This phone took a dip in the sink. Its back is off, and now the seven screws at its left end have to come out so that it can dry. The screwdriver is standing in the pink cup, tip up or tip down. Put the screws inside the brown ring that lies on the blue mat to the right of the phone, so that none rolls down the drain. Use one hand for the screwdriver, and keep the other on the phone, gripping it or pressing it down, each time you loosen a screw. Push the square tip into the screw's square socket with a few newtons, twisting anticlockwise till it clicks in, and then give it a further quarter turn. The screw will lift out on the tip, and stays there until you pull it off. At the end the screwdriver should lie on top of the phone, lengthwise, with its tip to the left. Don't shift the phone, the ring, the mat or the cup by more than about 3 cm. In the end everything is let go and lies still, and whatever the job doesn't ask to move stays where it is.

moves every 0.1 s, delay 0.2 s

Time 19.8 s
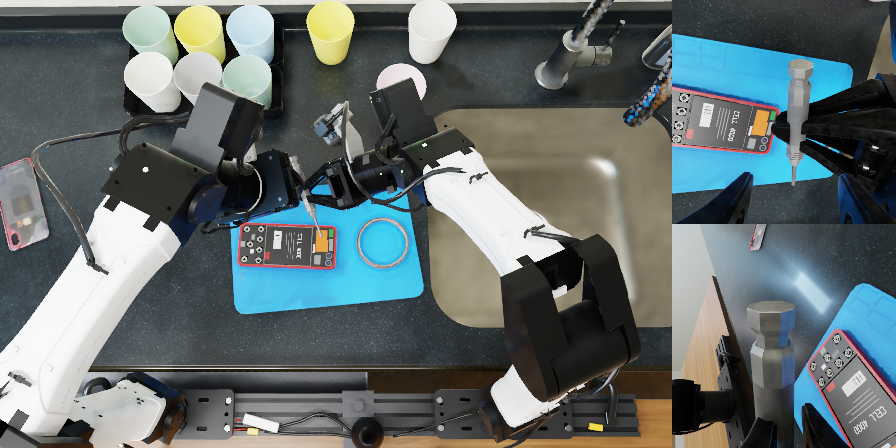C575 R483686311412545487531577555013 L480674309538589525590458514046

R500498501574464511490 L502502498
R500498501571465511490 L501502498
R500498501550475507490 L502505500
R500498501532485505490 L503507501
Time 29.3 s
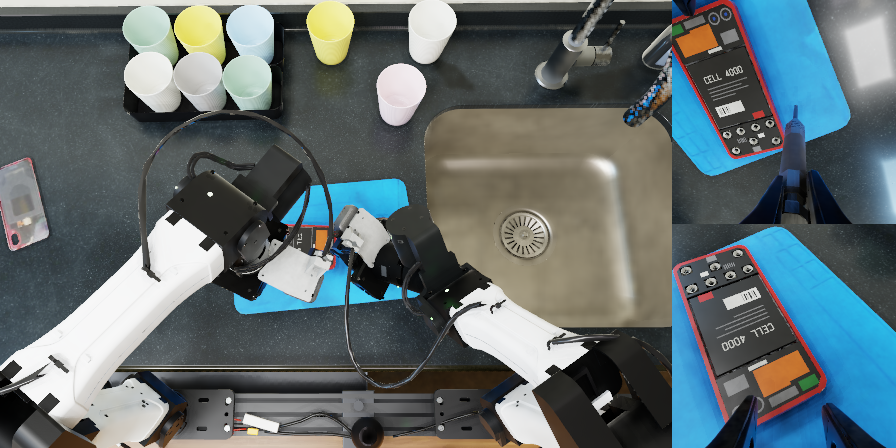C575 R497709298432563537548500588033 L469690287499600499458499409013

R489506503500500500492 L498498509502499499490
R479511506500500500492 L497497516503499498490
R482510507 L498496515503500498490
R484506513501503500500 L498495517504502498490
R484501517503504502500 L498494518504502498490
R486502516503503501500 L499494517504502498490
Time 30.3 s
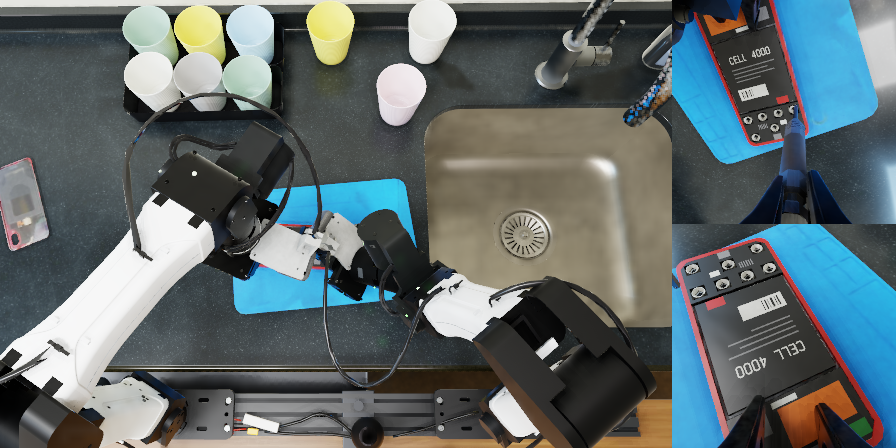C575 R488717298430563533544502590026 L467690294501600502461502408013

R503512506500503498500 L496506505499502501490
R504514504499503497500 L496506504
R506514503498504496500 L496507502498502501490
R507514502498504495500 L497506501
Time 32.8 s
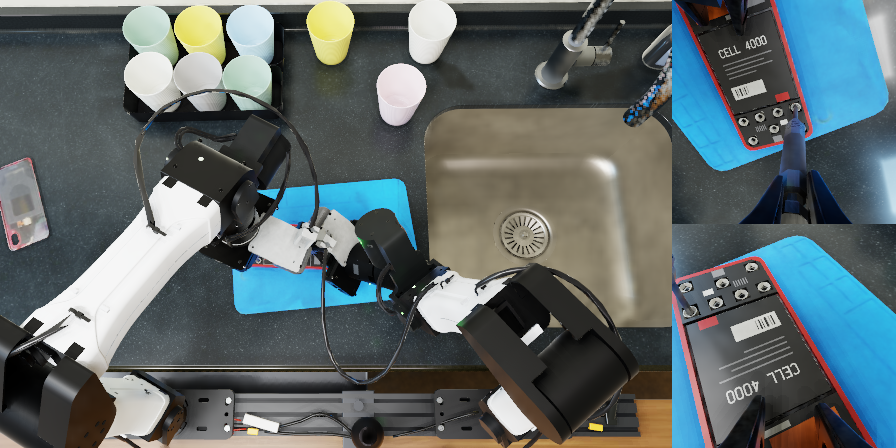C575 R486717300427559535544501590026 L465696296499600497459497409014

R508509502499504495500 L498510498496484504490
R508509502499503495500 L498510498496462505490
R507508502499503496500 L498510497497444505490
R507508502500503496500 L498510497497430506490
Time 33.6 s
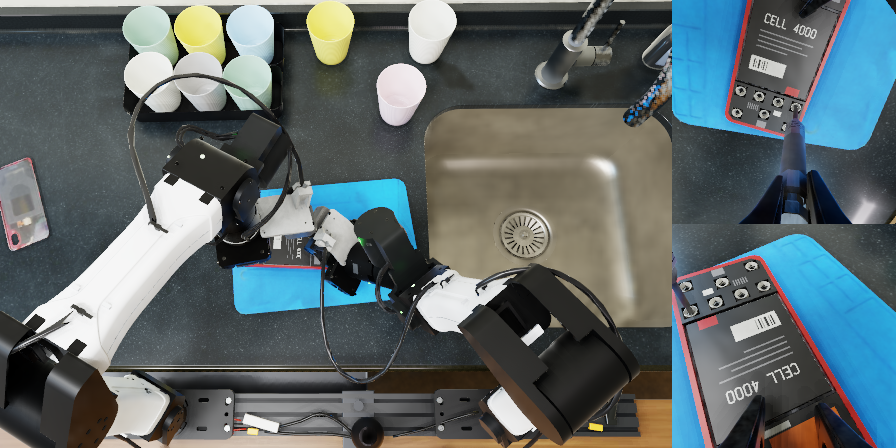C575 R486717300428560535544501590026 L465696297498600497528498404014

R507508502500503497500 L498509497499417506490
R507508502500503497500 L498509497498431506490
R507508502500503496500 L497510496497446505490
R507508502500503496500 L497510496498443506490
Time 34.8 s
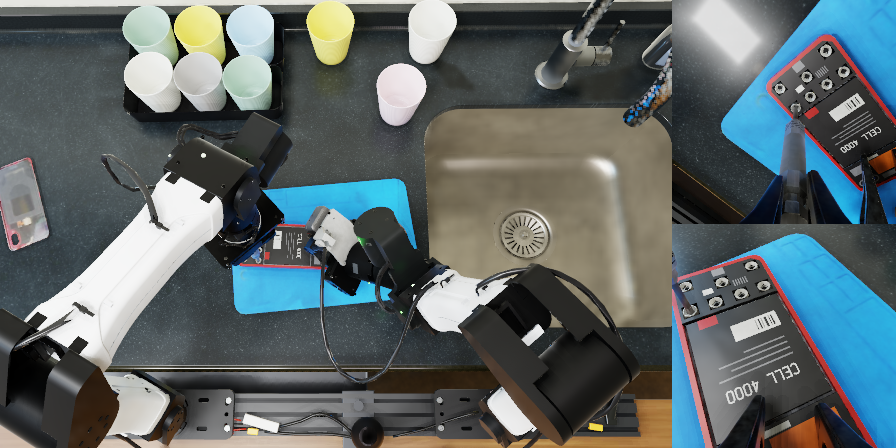C575 R486717300428560535544502590026 L465696296498600495567505574014

R507508502500503496500 L497510495497462505490
R507508502500503496500 L497511495497480504490
R507508502500503497500 L497510495497489504490
R507508502500503497500 L497511495496494504490
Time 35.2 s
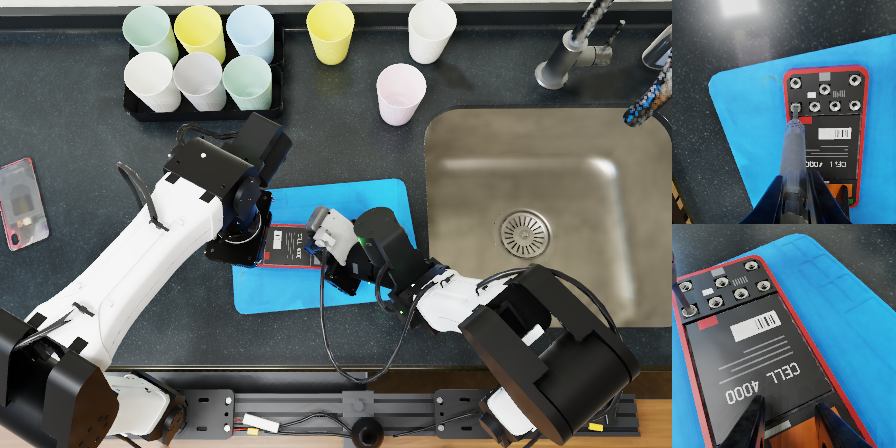C575 R486717300428560535544502590026 L465696296498600495518505598014

R507508502500503496500 L497511495496496503490
R507508502500503496500 L497511495496497503490
R507508502500503497500 L497511495496498503490
R507508502500503497500 L497511495496498503490
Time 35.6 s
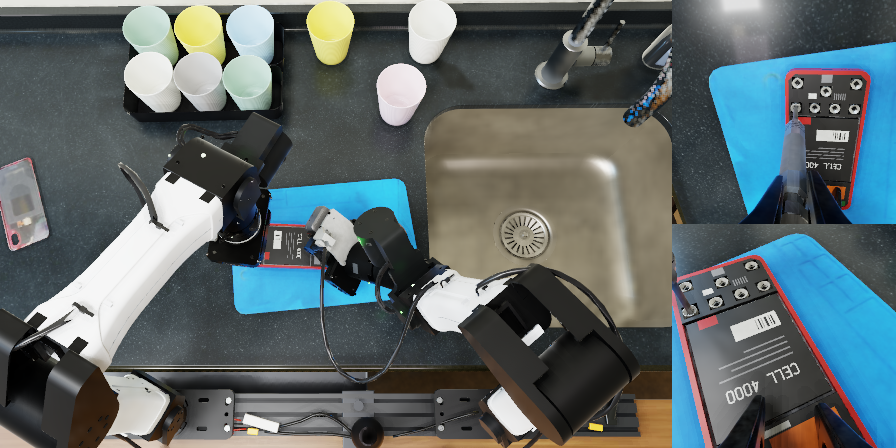C575 R486717300428560535544502590026 L465696296498600495513505599014

R507508502500503496500 L497510495496498503490
R507508502500503496500 L497510495496498503490
R507508502500503497500 L497511495496498503490
R507508502500503497500 L497511495496498503490
R507508502500503497500 L499502497500498501490
R507508502500503497500 L501493498503498499490
R507508502500503496500 L501485498506498498490
R507508502500503496500 L500478499509498496490
R507508502500503497500 L499467499513498494490
R507508502500503497500 L499461499516498493490
R507495502500503496500 L499471499513522497490
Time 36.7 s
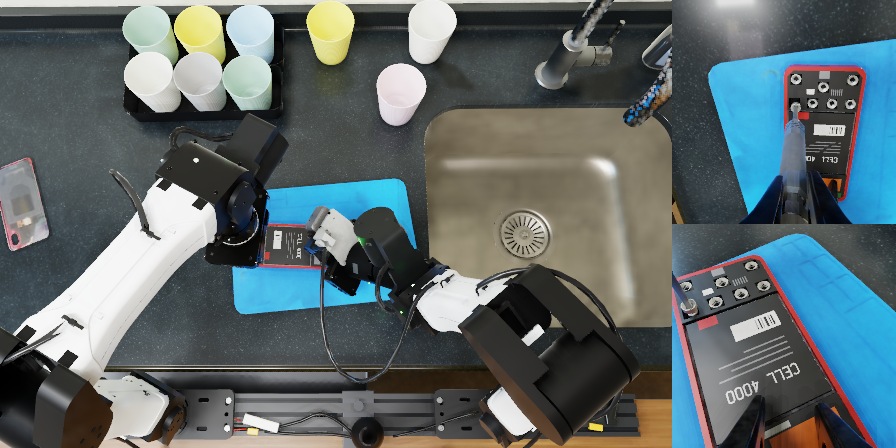C575 R486717300428560535544502590026 L465693296501600499512500599014

R507482502500503496500 L498484499510545503490
R515476503501503498500 L499494499508565508490
R518470507504502502500 L499496499508575510490
R525469510506500504500 L507495503506561506490
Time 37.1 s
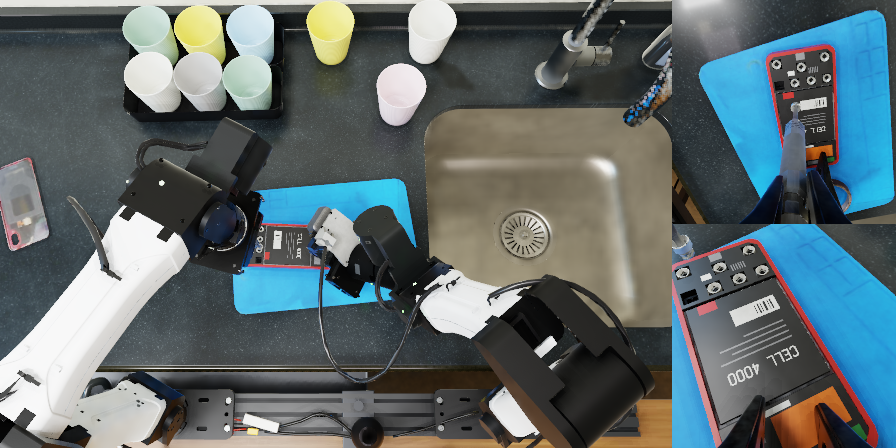C575 R489717298432566533546503589026 L465685296507599510533489594014

R531470509507499506500 L515494507504544502490
R529473505507496506500 L520493510501529499490
R529476502507494507500 L527492513501523497490
R529477502507493507500 L531491513500521495490
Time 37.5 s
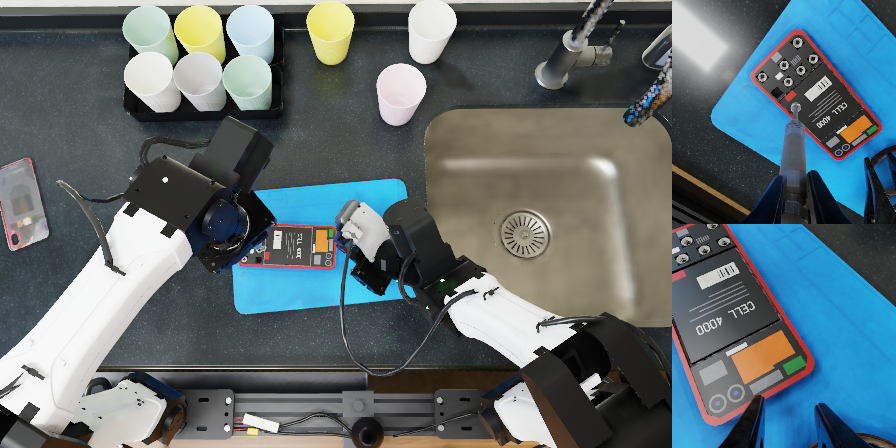C575 R501714300437569536552503585026 L466686296508599508578489562014

R527478501508492507500 L530491511500519495490
R519484502509491507500 L534492512499521494490
R512490504509491507500 L539493512499523493490
R502497503508492506500 L544495512499525491490
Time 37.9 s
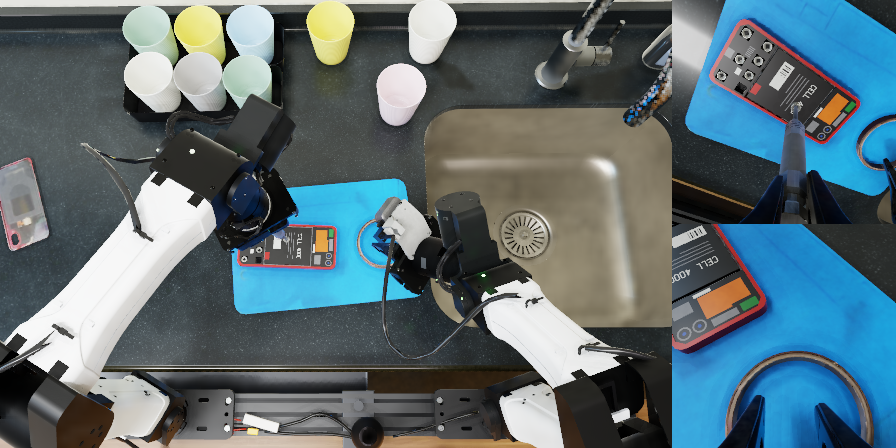C575 R514712300438569536553504584026 L475686301513599504588486546014

R494501502506493506500 L545496510498525491490
R492498502506494505500 L546497508498526490490
R493493503505495505500 L545498507499525490490
R493489504505496505500 L533497503500519492490
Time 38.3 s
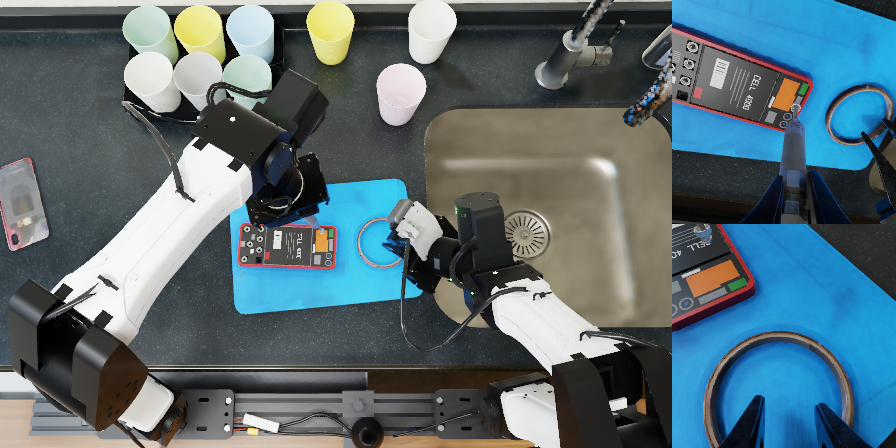C575 R517715300435567536550503586026 L487687306522598496595480526014

R493488504506496505500 L529498501500517493490
R493487505506496505500 L528498500500515494490
R494487505506496505500 L528500500500515494490
R495489503504497504500 L524500498500512496490
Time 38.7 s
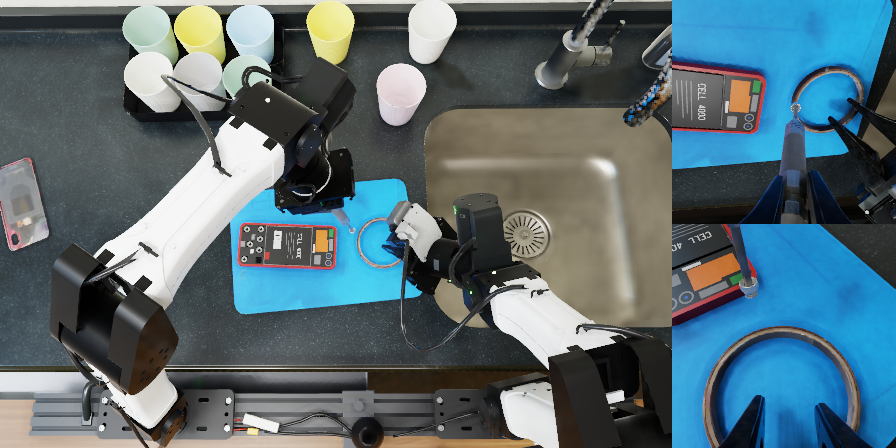C575 R517716300435567535549503587026 L496689308528595489596473509014

R496491503503498503500 L519499497501510497490
R498493503503499502500 L516499497502508498490
R499494504 L514499496502507498490
R500496503 L513500497501507499490
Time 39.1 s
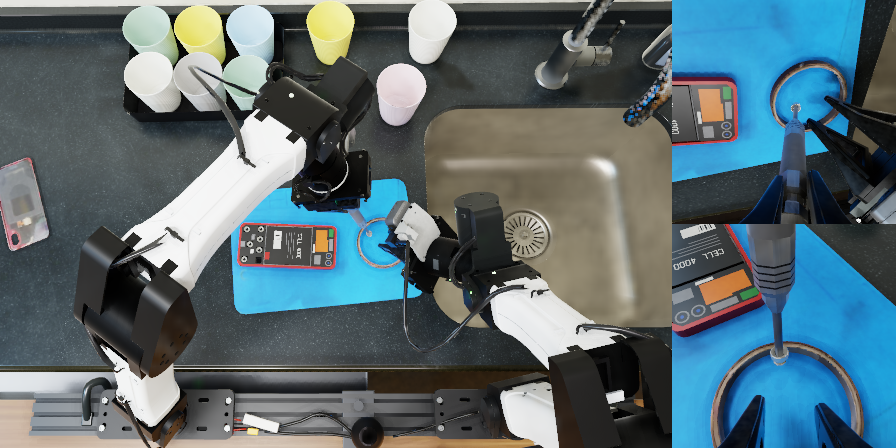C575 R515714300431564534547502588026 L502692308529594485595470500014

R500497503 L513501497501506499490
R500497503 L513502498502506499490
R501498502 L513500498502506498490
R501498502 L511498499502504498490
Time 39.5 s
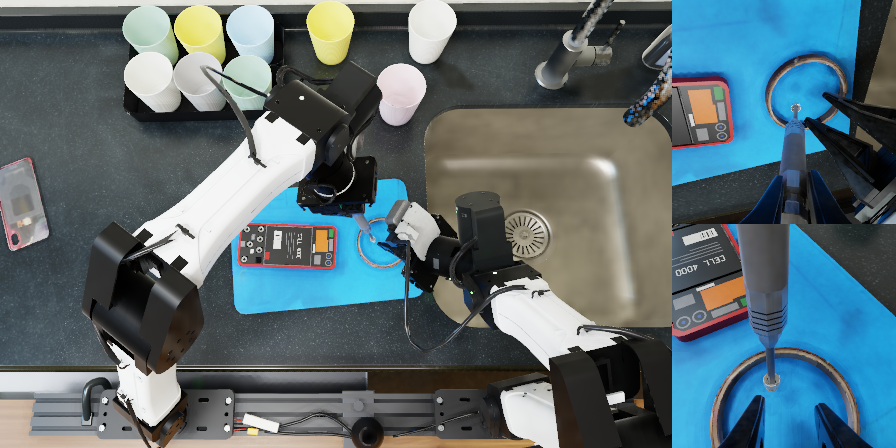C575 R515713301431563535546502589026 L503693307529594482595470496014

L509497499502503499490
L509497499502503499490
L508496499502503499490
L508496499502502499490
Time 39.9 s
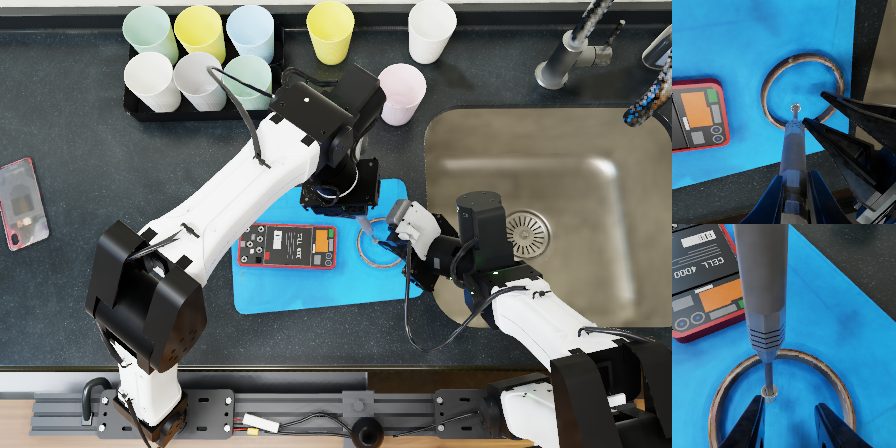C575 R515713301431563536546501589026 L504694306529594482595470493014

L508497500
L507497501
L504497502
L502498502
hold
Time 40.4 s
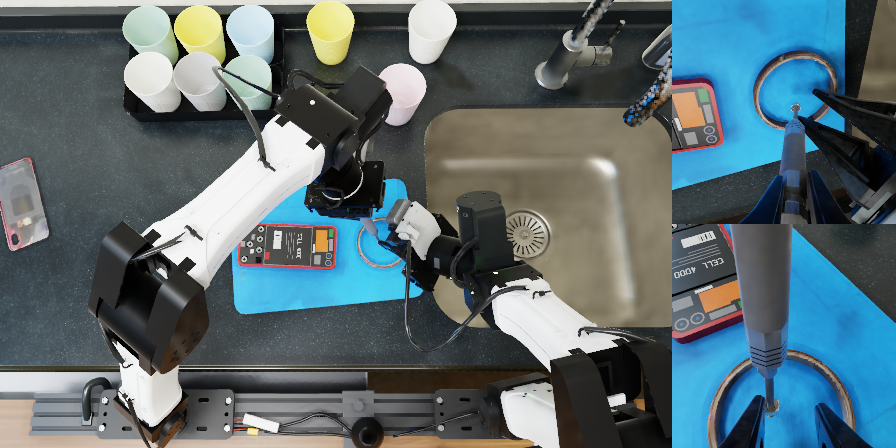C575 R515713301431563536546501589026 L506694306529594482595469491014

hold
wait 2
R496505501 L500500500508522496490
R492509503 L499500500515544493490
R492511503 L499500499521563490490
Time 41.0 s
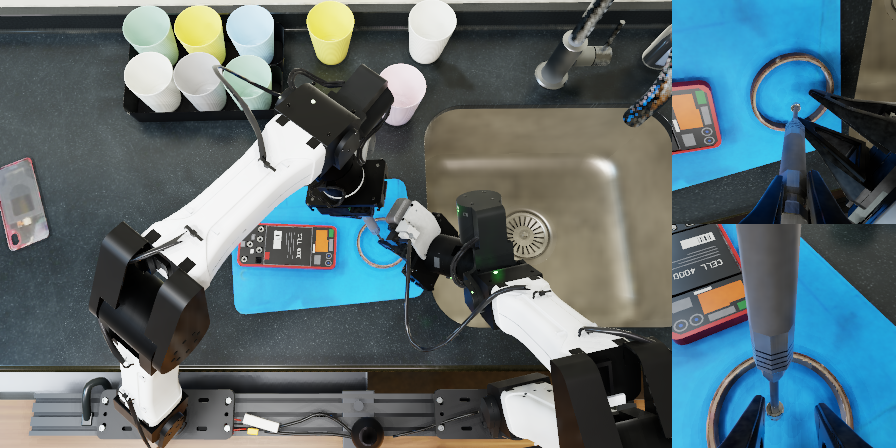C575 R515712301431562536546500589026 L507693306530594483594468489014

R493514499496501499500 L499500499524572488490
R496510498496502499494 L499500499518554491490
R497509498496502499494 L499500499511534495490
R498508498497501499500 L499500499505517498490
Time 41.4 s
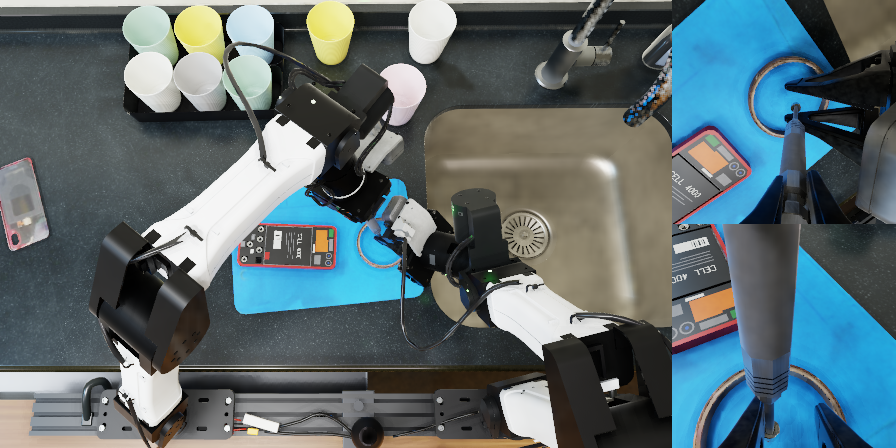C575 R514713303430561537546498589026 L507693307530594483575466444014

R498507498497501499500 L499500499503509499490
R498507498497501500500 L498500499501505500490
R498507498 L498500499
R499506498497501499486 L498500499
